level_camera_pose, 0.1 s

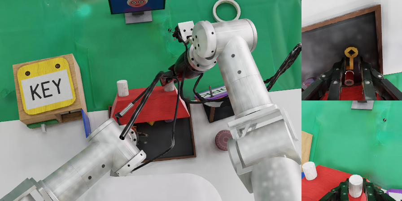R 53 1177 369, -29 96 3, 92 27 29, 31. L -62 1289 232, 4 97 24, -99 0 16, 28. Camera 1314, 0 97 26, 100 0 0
R513794342471596503592527529031 L484822308504597524401500516028

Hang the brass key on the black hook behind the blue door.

R513794342471596503592527529000 L484823308504597523401500516028
